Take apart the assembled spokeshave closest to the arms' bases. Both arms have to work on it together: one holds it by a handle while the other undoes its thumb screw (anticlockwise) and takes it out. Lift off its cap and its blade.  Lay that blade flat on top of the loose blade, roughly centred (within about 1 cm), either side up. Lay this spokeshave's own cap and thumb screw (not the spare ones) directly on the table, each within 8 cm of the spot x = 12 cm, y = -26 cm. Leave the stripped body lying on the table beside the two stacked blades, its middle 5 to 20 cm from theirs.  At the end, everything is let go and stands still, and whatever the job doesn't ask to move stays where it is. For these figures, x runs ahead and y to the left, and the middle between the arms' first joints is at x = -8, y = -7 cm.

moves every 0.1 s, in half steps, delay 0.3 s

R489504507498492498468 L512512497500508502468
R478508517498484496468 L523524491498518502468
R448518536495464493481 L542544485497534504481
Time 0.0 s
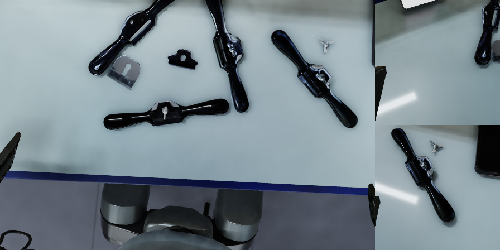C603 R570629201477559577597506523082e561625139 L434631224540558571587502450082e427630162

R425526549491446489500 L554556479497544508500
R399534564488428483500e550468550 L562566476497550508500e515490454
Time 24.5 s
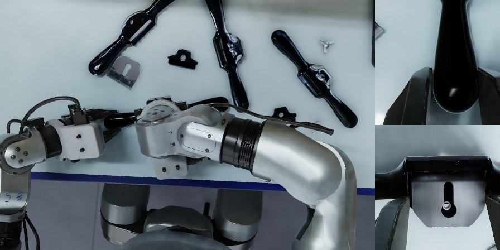C603 R490671217500600500401500487045e533607211 L469674214572568514516503401026e429631161

R494472537500510500500
R493458543500516502500 L499500494
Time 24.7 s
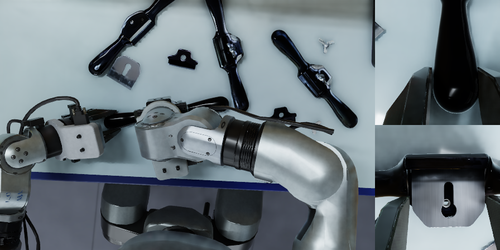C603 R490670218501600500401501485045e533607211 L469674214572568515516504401026e429632161

R491460539495546505500 L501500492496502500527
R492480515485568506500 L498498504502498500527
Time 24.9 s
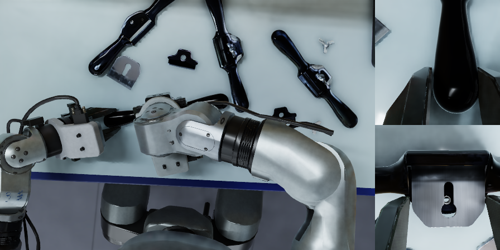C603 R490670219501600499401501485045e532606212 L469674215572567516517505402026e429632161

R489488507479586509500 L499498506502498500522
R489490507479590509500 L499498506
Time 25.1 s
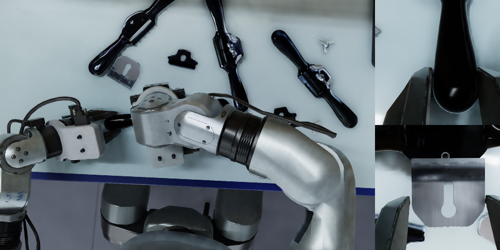C603 R489666224501600500400501495045e532605212 L470674213573568512515502401029e429632161

R489490505477590511500 L492490503
R489490505477590511500 L486480502
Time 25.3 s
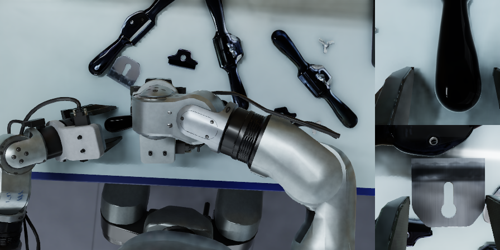C603 R488665225498600495402499519045e532606211 L470674213573568512515502401051e429631161

R486490504479588511500 L470456500
R487490506479588511500 L459438497
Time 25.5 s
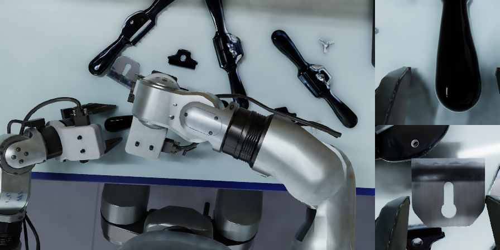C603 R487665226493599490411499546045e533608211 L469674213572568513515502401051e429631161

R485496506486588518500 L456432499
R483498508492590521500 L460436501
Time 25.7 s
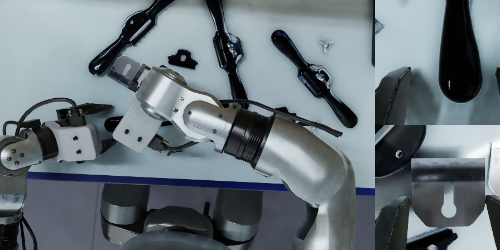C603 R487665227487598486427500568045e534609211 L467671213572568513515502401051e427629160

R483498508499588522500 L470450502
R483496512501588522500 L478464501e481464496
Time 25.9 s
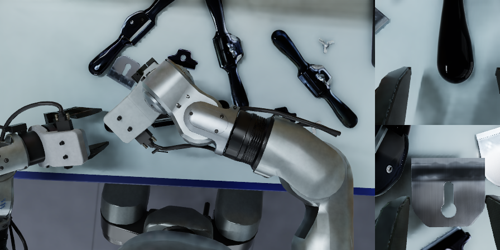C603 R486665227480597486447502585045e534612210 L463666212572568513515502401051e426627159

R485496512501588522500 L490480501e482468500
R488496516503588522500 L497488504
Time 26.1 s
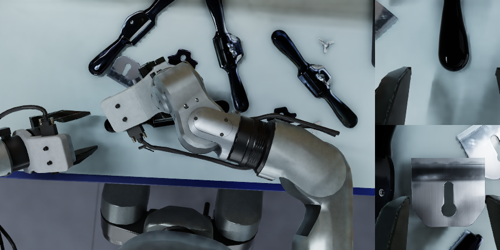C603 R485666228471595491472500596045e535615208 L460661212572568513515503401051e424624158

R490494515502576518500 L501494506
R492492517504566516500 L498498504
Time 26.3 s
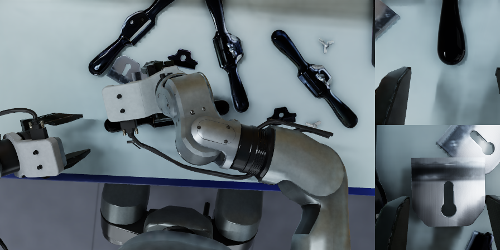C603 R484667228464593500499500600045e535620205 L458659211572569512514502401051e423622158

R496490519505548511500 L496498502
R495492513505534509500 Le492484501
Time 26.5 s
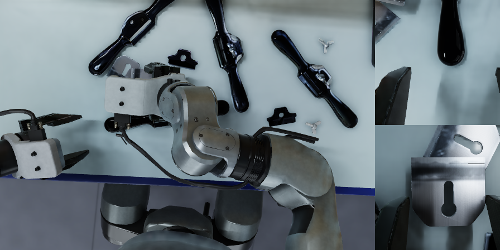C603 R482668228459591508524502597045e533626202 L459659212573568513515503401051e422620159

R499490510504516503500 Le492484501
R495490505504504502500
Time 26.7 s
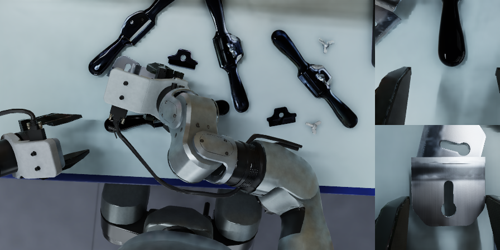C603 R482668229458590515540503592045e531629199 L459659212573568513515503401051e422620159

R496492502
R492492501
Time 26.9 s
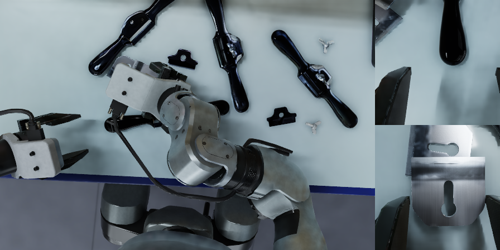C603 R483668230458589519547503588045e530630197 L458659212572568513515503401051e422619159

R492492501
R492492501
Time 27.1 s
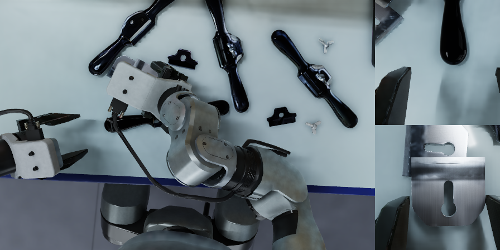C603 R483668231459589519547503588045e529631197 L458659212572568513516503401051e421619159

R494494501
R496496498
R496498498
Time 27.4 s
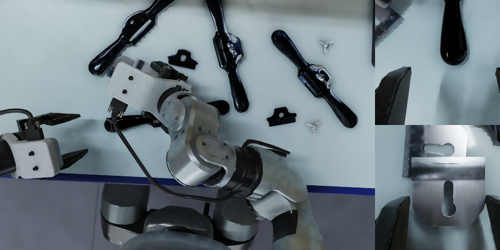C603 R483667231459589519547503588045e529631197 L458659212573567514516503401051e421619159

hold
hold
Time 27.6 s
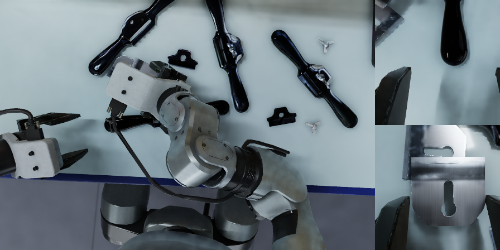C603 R482667231458589520546502589045e529630197 L458659212573567514516503401051e421619159

hold
hold
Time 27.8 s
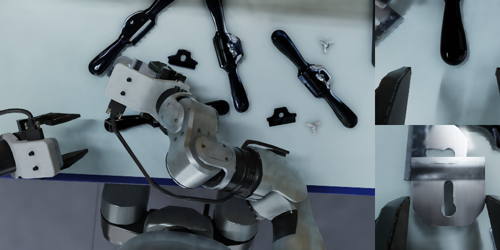C603 R482667231458589520546502589045e529630197 L458659212573568513516503401051e421619159

R488508501500504500500
R476516505500506500500
R470524506500508500500
R477528509498510498500
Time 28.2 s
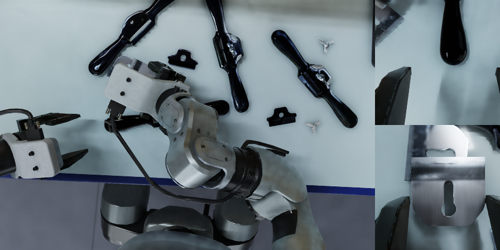C603 R481667231458588520546502589045e528631197 L458659212573568513516503401051e421619159

R485528508498506498500
R493528507
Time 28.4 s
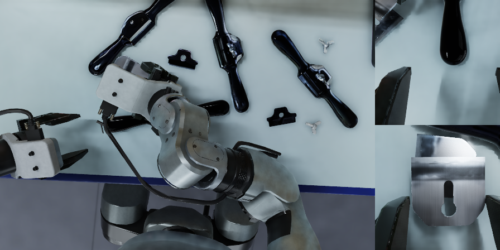C603 R478668231458588521547501588045e525631196 L458659212572568513516503401051e421619159

R501520506
R500510500
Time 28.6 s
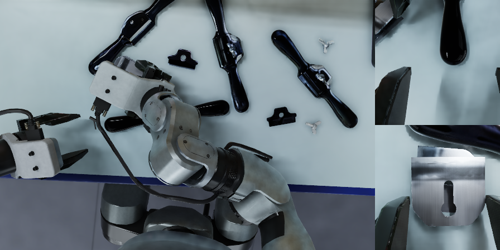C603 R476670231459588521549502587045e523631196 L458659212572568513516503401051e421619159

R502504500500502500514
R500504498500502500511
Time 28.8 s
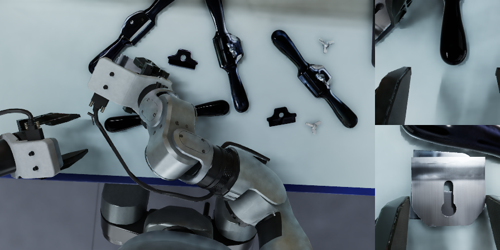C603 R476672232459589522549501587045e523631195 L458659212572568513516503401051e421619159

R500502498500502500506
hold
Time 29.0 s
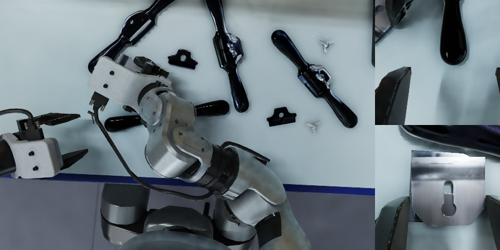C603 R476672232459589522549501587048e522631195 L458659212572568513516503401051e421619159

hold
hold
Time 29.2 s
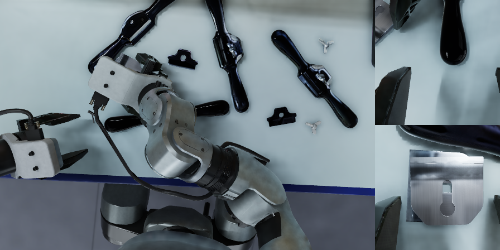C603 R476673232459589522550501587056e522631195 L458659212572568513516503401051e421619159

hold
hold
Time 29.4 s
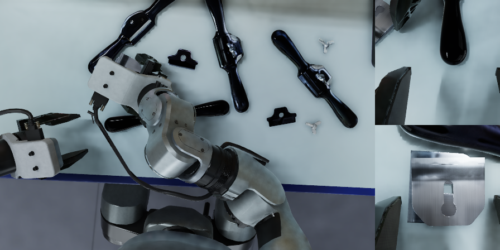C603 R476673232460589522550501587056e522631195 L458659212572568513516503401051e421619159

hold
hold
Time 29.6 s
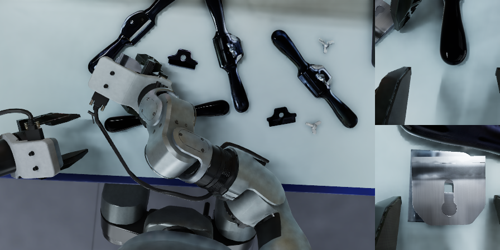C603 R476673232460589522550501586056e522631195 L458659212572568513516503401051e421619159

R500488500
R500476500
R518456498503500506500
R534442494503500510500
R559438491509496521500
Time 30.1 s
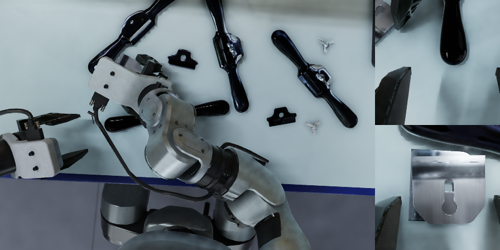C603 R476671232460589523551501586056e523631195 L458659212572568513516503401051e421619159

R539460489504496518500
R517478492503496510500
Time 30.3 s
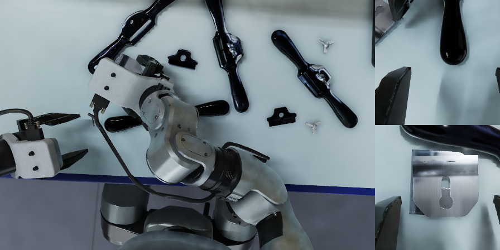C603 R479667233459588525551500586056e526631196 L458659212572568513516503401051e421619159

R489490493499496506500
R498498496
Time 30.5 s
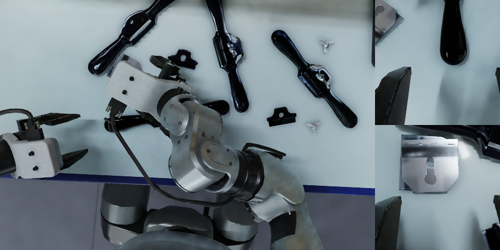C603 R486663232454585527551500586056e531632196 L458659212572568513516503401051e421619159

hold
hold
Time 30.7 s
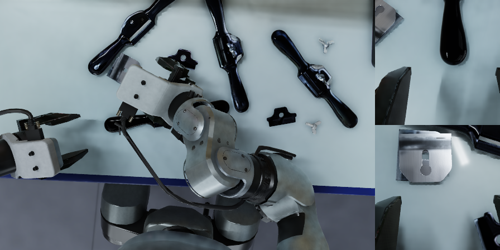C603 R484662232452584526550501587056e533632195 L458659212572568513516503401051e421619159

hold
hold
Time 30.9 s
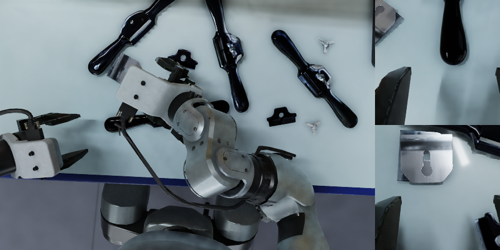C603 R484662232452584526550501587056e533632195 L458659212573568513516503401051e421619159

hold
hold
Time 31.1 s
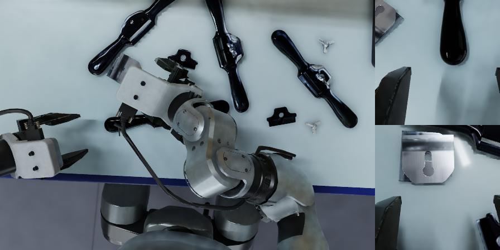C603 R484662231452584526550502587056e533632195 L458659212573568513516503401051e421619159

hold
hold
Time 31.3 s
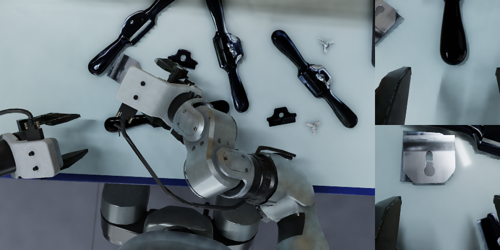C603 R484662231451584526550502587056e533632195 L458659212573568513516503401051e421619159

hold
hold
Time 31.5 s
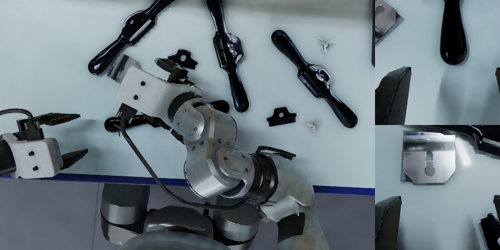C603 R484662231451584526550502587056e533632195 L458659212573568513516503401051e421619159

hold
hold
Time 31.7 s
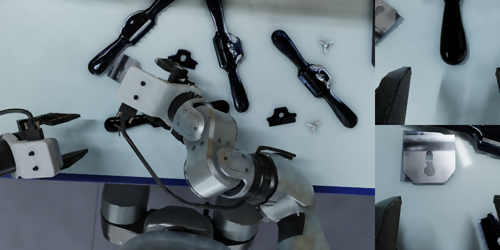C603 R484662231451584526550502587056e533632195 L458659212573568513516503401051e421619159

hold
hold
